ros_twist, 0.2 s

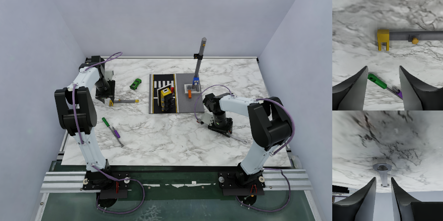R 220 -286 13, -15 -31 -94, 90 -43 0, 20. L 395 342 60, 17 2 -98, 5 -100 -1, 45. Camera -108 40 840, 49 -1 -87, -1 -100 0

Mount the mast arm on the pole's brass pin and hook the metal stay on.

right_twist: {linear: {x: -0.004, y: 0.002, z: 0.013}, angular: {x: 0.00, y: 0.00, z: -0.02}}
right_gripper: {position: 0.000}
left_twist: {linear: {x: 0.000, y: 0.000, z: 0.000}, angular: {x: 0.00, y: 0.00, z: 0.00}}
left_gripper: {position: 0.044}
